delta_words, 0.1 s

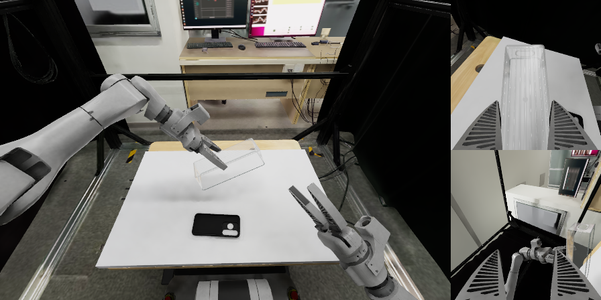R 195 396 259, -60 -44 67, -3 85 53, 103. L -18 491 460, 66 75 -1, 21 -20 -96, 98. Base. Camera 641, 0 70 71, 100 0 0

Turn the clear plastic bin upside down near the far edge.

R right 7 up 1 cw 2 open 1 L down 8 away 9 tipaway 2 cw 4 tipleft 7 close 40 B500500500
